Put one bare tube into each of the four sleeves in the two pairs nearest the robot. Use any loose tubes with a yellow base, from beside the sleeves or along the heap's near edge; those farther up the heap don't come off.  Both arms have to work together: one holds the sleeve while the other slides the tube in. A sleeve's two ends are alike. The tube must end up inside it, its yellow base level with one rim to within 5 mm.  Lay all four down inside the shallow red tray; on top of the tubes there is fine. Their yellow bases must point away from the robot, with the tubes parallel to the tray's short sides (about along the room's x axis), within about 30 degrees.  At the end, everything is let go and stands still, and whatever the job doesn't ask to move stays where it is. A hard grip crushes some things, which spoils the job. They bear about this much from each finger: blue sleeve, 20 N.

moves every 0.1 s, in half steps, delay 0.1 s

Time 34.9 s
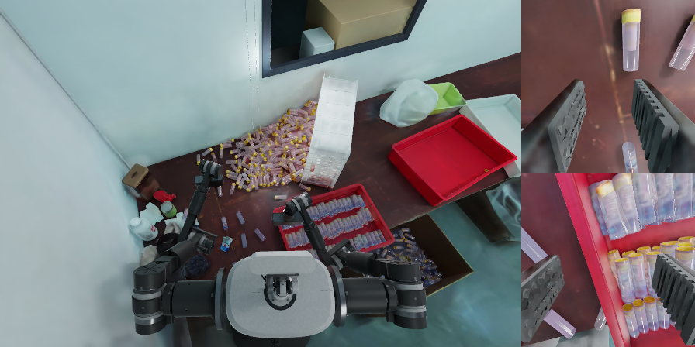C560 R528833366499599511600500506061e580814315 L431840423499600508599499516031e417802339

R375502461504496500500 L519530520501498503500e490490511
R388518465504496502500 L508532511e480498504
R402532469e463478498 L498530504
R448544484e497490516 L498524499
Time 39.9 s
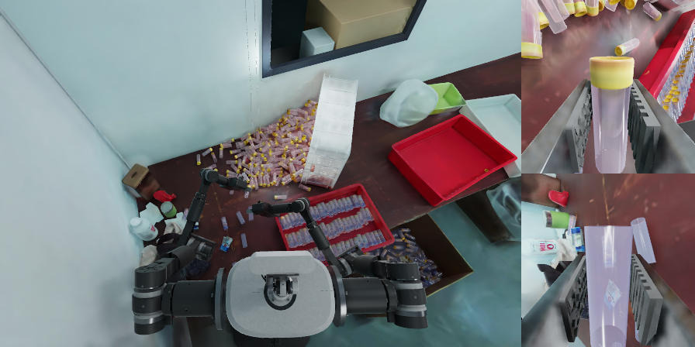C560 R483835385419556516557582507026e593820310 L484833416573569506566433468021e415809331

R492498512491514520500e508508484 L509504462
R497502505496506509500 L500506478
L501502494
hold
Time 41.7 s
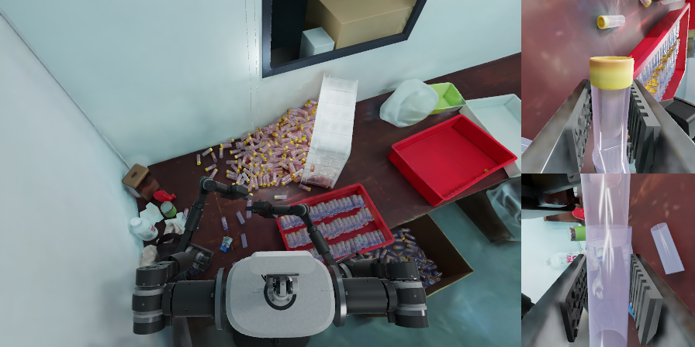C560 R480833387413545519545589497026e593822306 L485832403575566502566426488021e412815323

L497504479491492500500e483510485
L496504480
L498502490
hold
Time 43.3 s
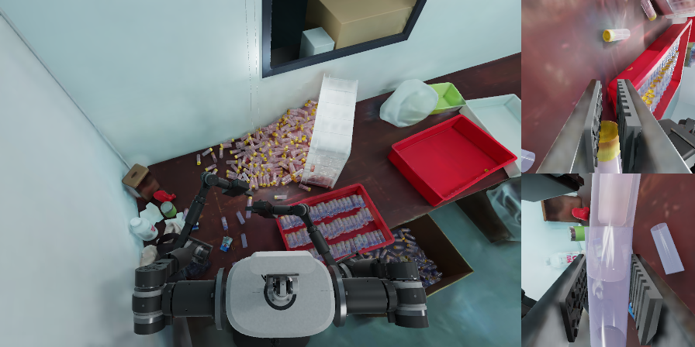C560 R480833387413545519545589497026e593822306 L486833410575566502566425496009e411811329

L495500445
L497500437
L497502450
L497504465
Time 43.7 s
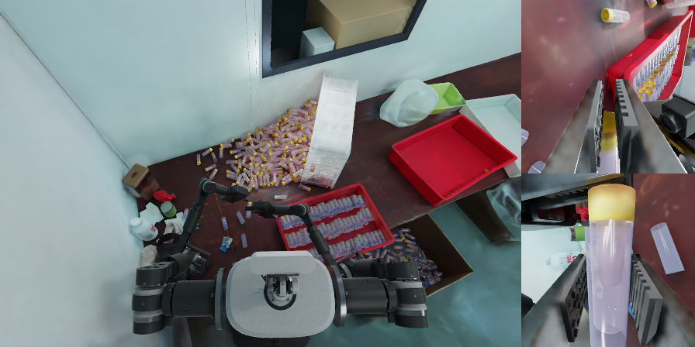C560 R480833387413545519545589497026e593822306 L485832400575566502566425496008e409815322

L500502482
L501502494
hold
hold
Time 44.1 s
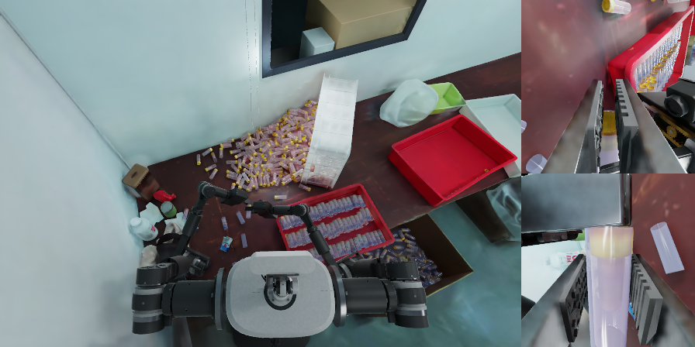C560 R480833387413545519545589497026e593822306 L485833397575566502566425496008e409817320

hold
R527500499504496486500 L496500518
R552500498509492476500 L495498535501500503500
R585498498509484462500 L479502554501502516522
R611500495504480449500 L466506568503502526522
R623496501509478444500 L452510573507502537507
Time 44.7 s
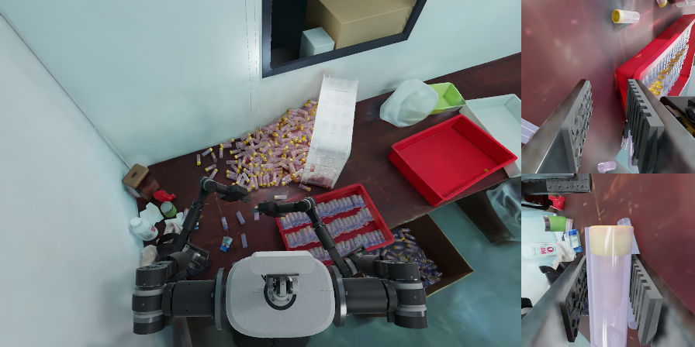C560 R494835385424564513565576505026e601820314 L482834404570572501572430496026e408812326

R628494501509476443500 L443516568507504545500
R632492502512478442500 L442514568509504546500
R630492502516478443500 L443514568507504545500
R610520501518480444500 L443514568506504547500
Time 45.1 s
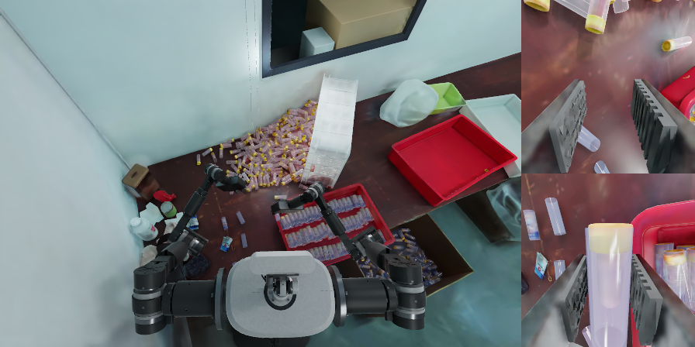C560 R522836384456590508588541523026e612812331 L470839418543590504590458491030e407800340

R592548502518484447500e526478525 L444514567507504545500
R552570498513492459500e502498501 L451514557505504540500
R512584499509500471500 L459508549506504534500
R500566496505500485500 L472504536504504524500
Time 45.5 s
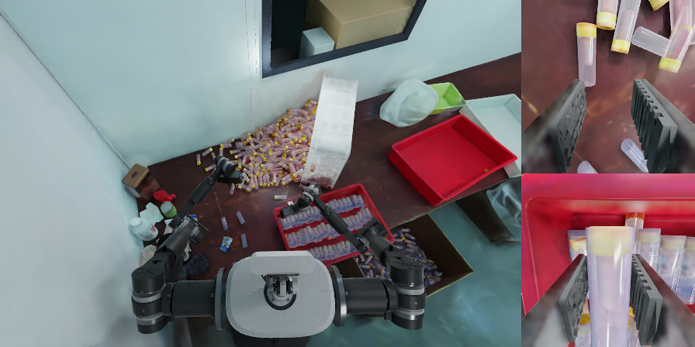C560 R538847385489598517594505533026e617808336 L457843431511599507599489488030e409788351

R497542492 L482504525503502517500
R500522496 L491500514501500507500
R500508496
R501500498
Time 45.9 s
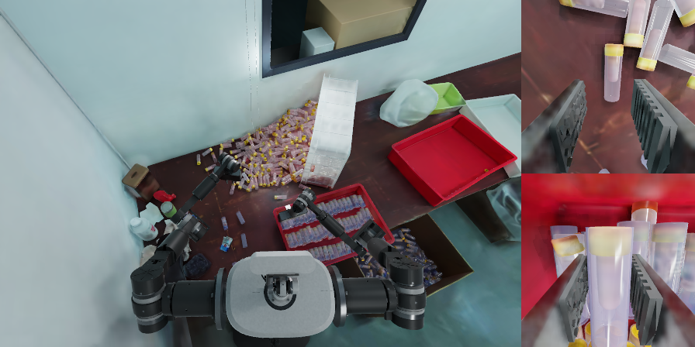C560 R537854384492598518594501533026e616809334 L454844435501600508599500486030e412783354

R500500500
hold
R500500500500500500514 L504500502502502501500
R500500500500500500514 L505498503
R500478500500500500505 L506500501500504500500
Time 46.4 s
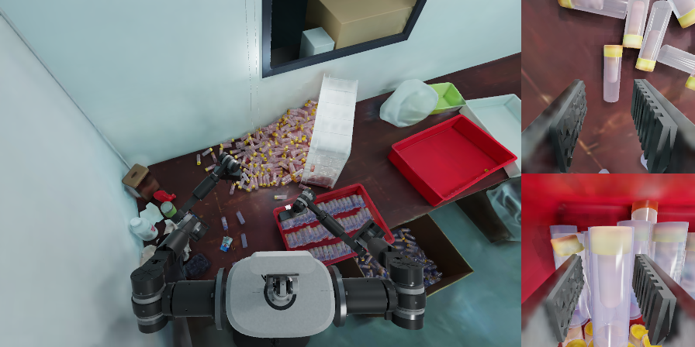C560 R537854384492598518594501533036e616809334 L454844435501600509599500486030e412783355

R500454500 L505504503500506500500
R476436491 L504508502
R452426480499502502500 L502512501
R415454464497504507500 L500514500
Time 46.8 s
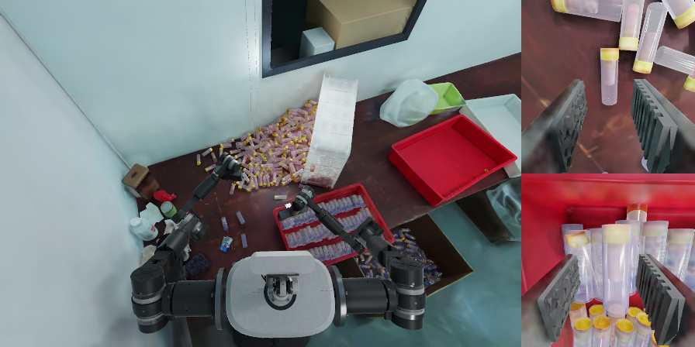C560 R536846382494598518595500532039e612807336 L455845436501600509599500483030e413783355

R391486451496506509500 L500514500
R385500439495504506500 L502514501
R385502439495504506500 L500516500
R382504440494504508500 L500514500
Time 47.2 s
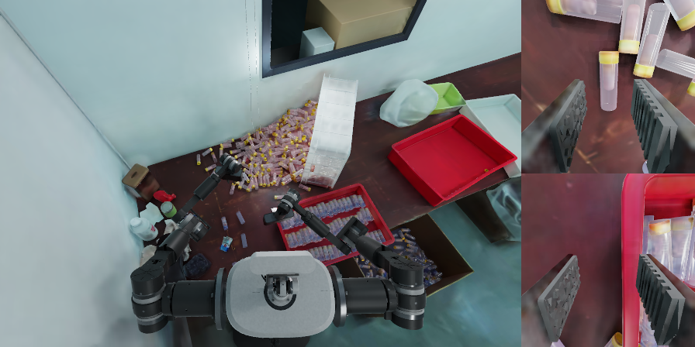C560 R515841372490598515596505528039e595806334 L455847437502600509599500483030e413783355

R383506438494504508500 L500512500
R386510437495506506500 L500512500e494496504
R388508438495506506500 L500512500e492494503
R405522448493502506500 L499508502
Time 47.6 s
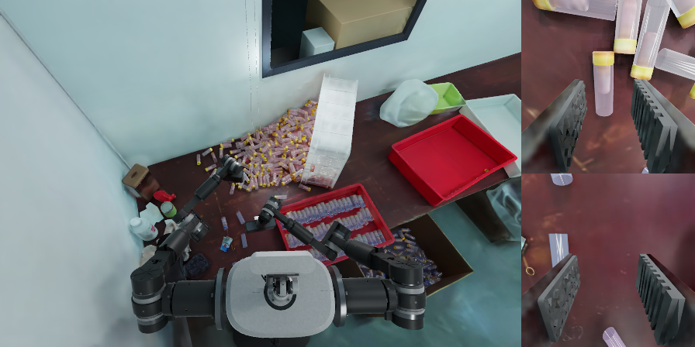C560 R491844361486598513597511523039e578805328 L457850436502600509598500482030e414783355

R419538460496502505500 L497506501
R452542480e479490497 L500504500
R483542494e501492512 L500504500
R500522504 L500504500
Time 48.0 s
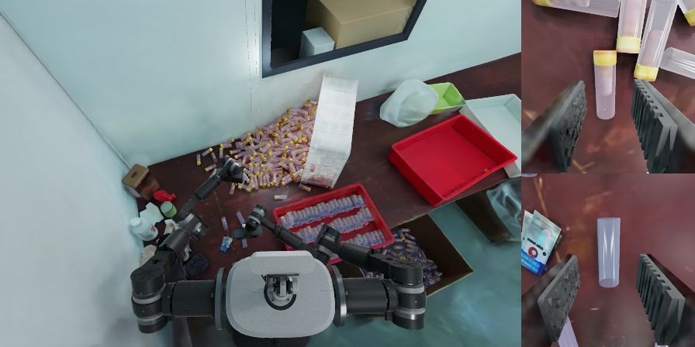C560 R477851355483598511597514521039e569803323 L456851437502600509598500483030e413783355

R502506501
hold
hold
R496520503 L497522501
R493540506499500502500 L494542504
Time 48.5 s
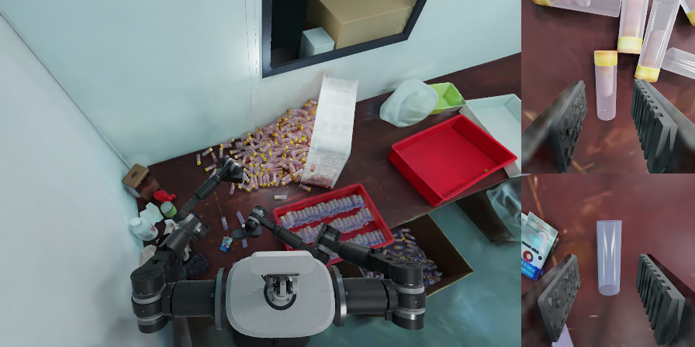C560 R477853355483598511597514521039e569802324 L456852437502600509599500483030e413783355

R496542505 L495546502
R497538501 L499542502
R497532501e503494512 L501534503
R497526501e504492515 L500530500
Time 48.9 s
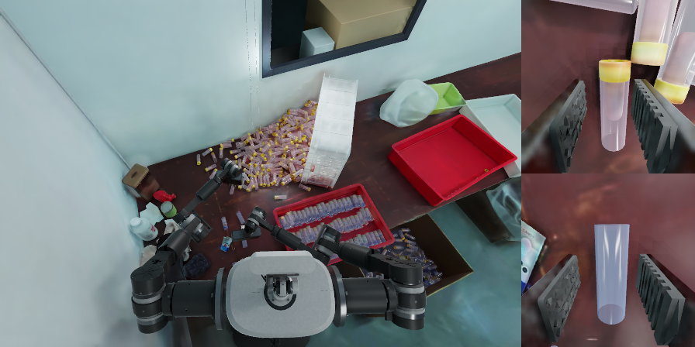C560 R475861356482598510597515521039e570803323 L454861438502600509599500483030e415784354

R502516505501500498495 L501518498498498499495
R502508501498500499495 L501508498498498499495
R500504500500500500492 L500502500500500500492
R499502502500500500492 L500502500500500500492
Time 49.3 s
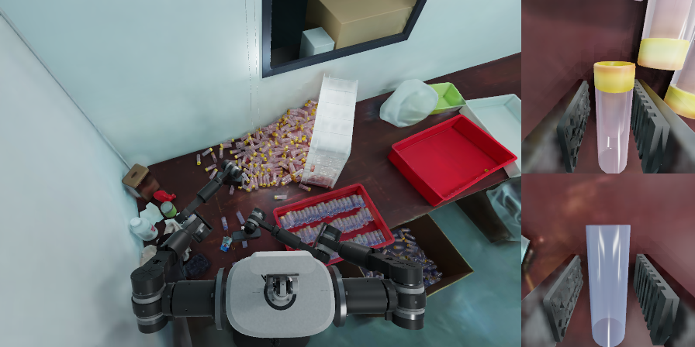C560 R475865356483598510597515521034e570802325 L454864438501600509599500484024e416784354

R500500500500500500492e503494512 L500502500500500500493
R500500500500500500492e504494511 L500498500500500500495
R501500503500500500494 L500500500500500500495e492496503
R500500500500500500494 L499500502500500500506
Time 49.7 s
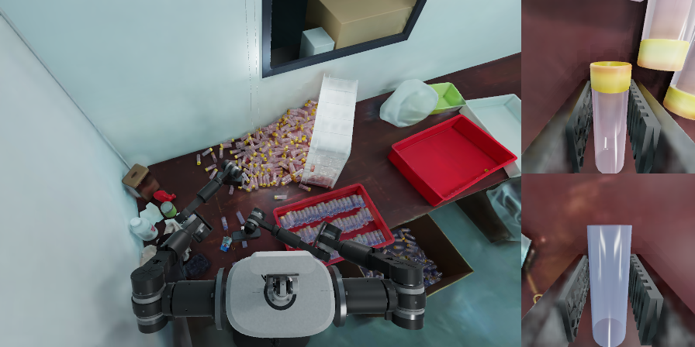C560 R475865356482598510597515521026e570802326 L455864438502600509599500484021e416784354

R500500500500500500495 L495500502
R500500500500500500506
hold
hold
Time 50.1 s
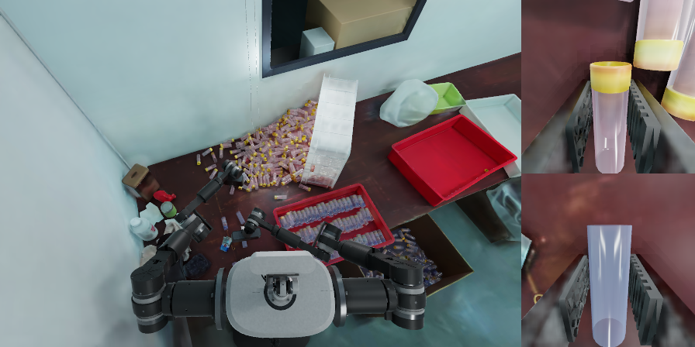C560 R475865356482598510597515521026e570802326 L456864438502600509599499483021e416783355

R500476500 L504476497
R500452500 L504454495
R500422509501502507500 L513428491501502494500
R499398517500504513500 L523406484502504487500
R505418542500508533500 L545420470504508469500
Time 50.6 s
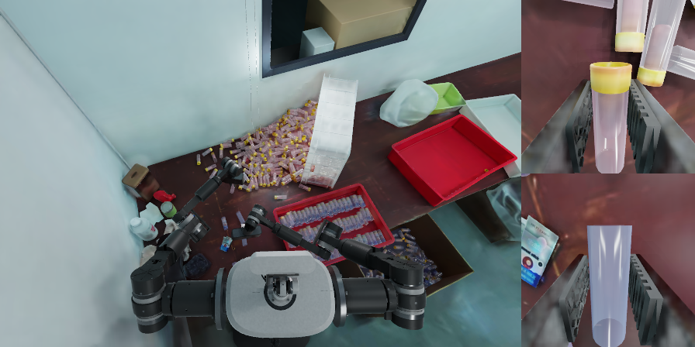C560 R476853356480598510596518520026e573801328 L458853436505600508598497482021e412784354

R509448564498514550500 L562444458505512452500
R527474570495518553500e612552498 L564458448503512446500
R528486571495518553500e608552482 L562464448501512447500
R530486572497518554500 L565466447501512447500
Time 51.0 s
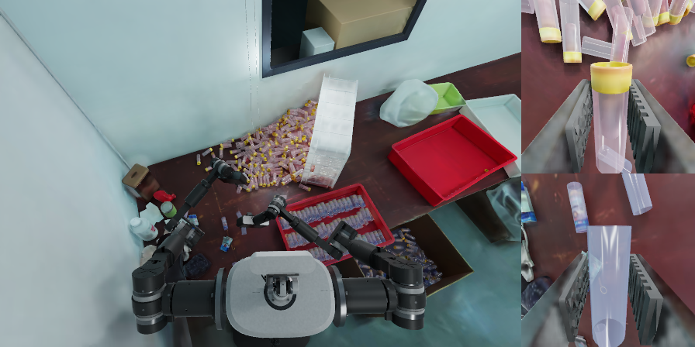C560 R476840369447584511585552511026e588808328 L471839427539591509589464473021e403793347

R527486568495518553500 L565464447501512447500
R525490560495516548500 L558470448501510452500
R525492556495514544500 L551474449500508458500e515552445
R517496539496510531500 L529490452500506476500e513542453
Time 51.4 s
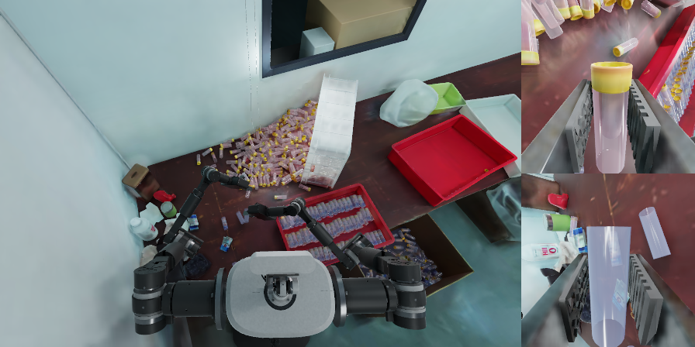C560 R479834383419556517557582502026e603817321 L484832417571571505568435465021e401803337

R514502527496508518500 L512500457500502491500
R506502512498504508500 L504504473
L499502493
hold
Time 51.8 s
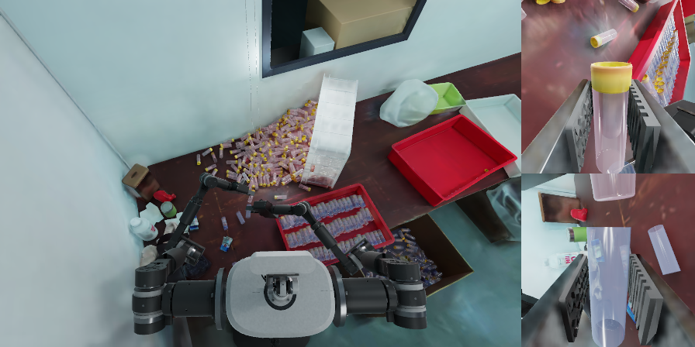C560 R481833387413546520547588498026e606820316 L487831410576564504561430464021e402809330

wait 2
L501498494498500499504
L501496489
L499498488
L500500487
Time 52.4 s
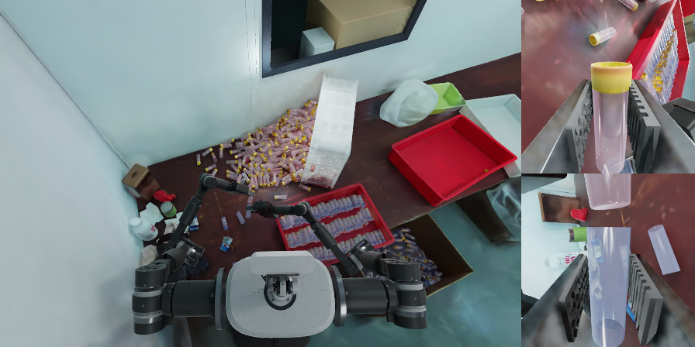C560 R481833387413546520547588498026e606820316 L487830408577564504561429464021e402810329

L500502487
L499502488497500501500
L496504489488492501500
L495504491484486501500
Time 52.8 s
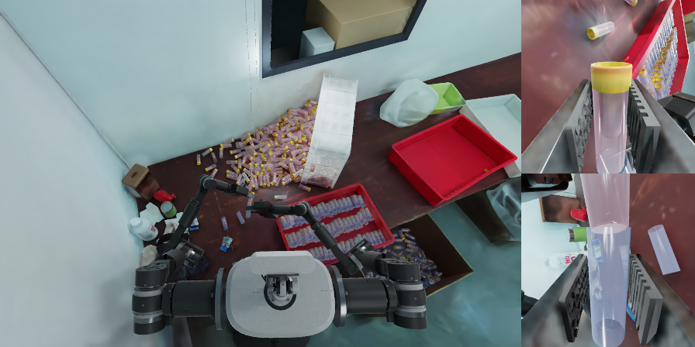C560 R481833387413546520547588498026e606820316 L487830406576565503562428467021e402811328

L494506490482482500500
L494508488479480501500
L493510481479484501500
L493508477482486500500
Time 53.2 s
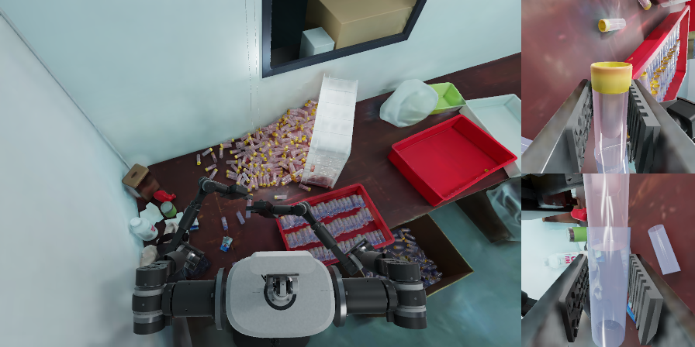C560 R481833387413546520546589498026e606820316 L485832403575566503566426487021e402813325

L495504478491492500500
L498502477
L500502487
L500502496
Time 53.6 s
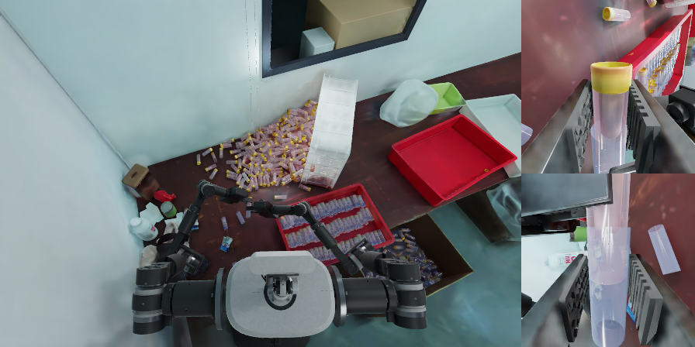C560 R481833387413546520546589498026e606820316 L484833399575566503566425494021e402815322

hold
hold
L500500500500500500514
L500500500500500500511
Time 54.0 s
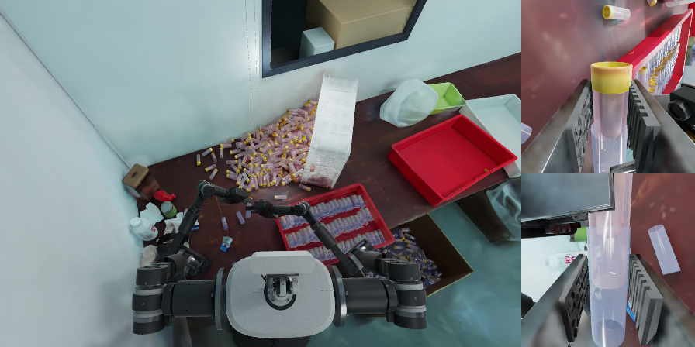C560 R481833387413546520546589498026e606820316 L484833399575566503566425494025e402815322

L502502523
L506502547497500501500
L507500552
L506498549498502499500
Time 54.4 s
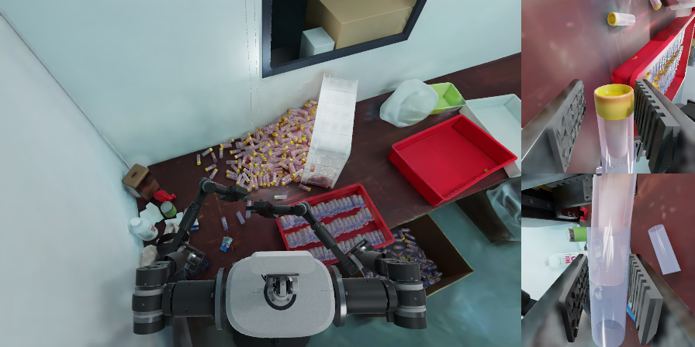C560 R481833387413546520546589498026e606820316 L484834404574567502567426496031e403813325

L503498530498502499477
L503496517500500500477
L502498487502500501492
L498498466
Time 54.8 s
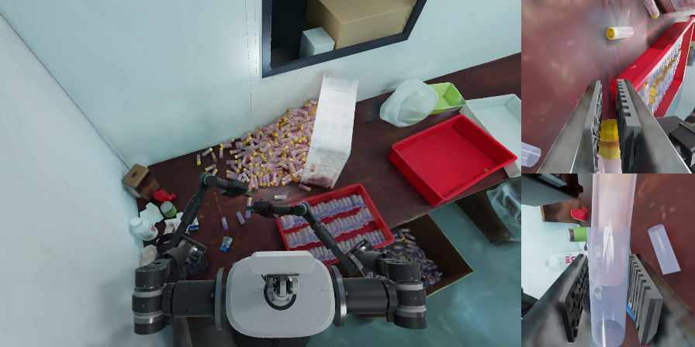C560 R481833387413546520546589498026e606820316 L485834409574567501567426496009e404810330

L497500450
L495502440
L496502452
L497502468
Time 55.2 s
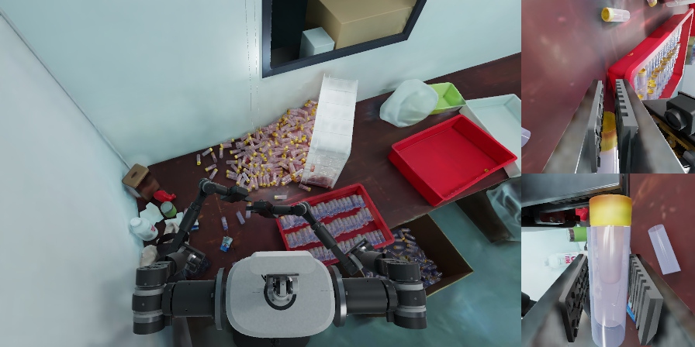C560 R481833387413546520546589498026e606820316 L485833400575566502566425495008e403814323

L499502484
L499502497e508506493
Le509504495
hold
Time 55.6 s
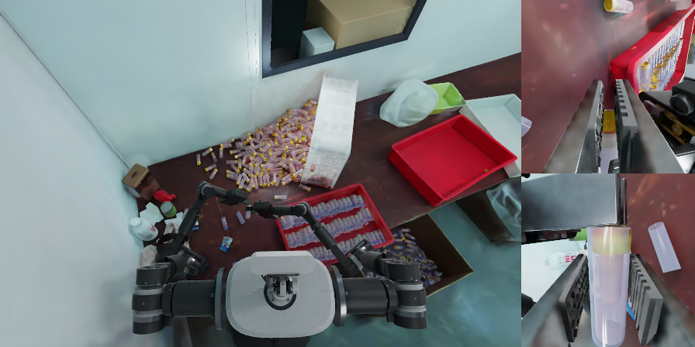C560 R481833387413546519546589498026e606820316 L484833397574567502567426495008e402816321

hold
hold
R524500500502496490500 L494500522
R548500501507492481500 L488498545501500503500
R584498504507488470500 L456502570509502513523
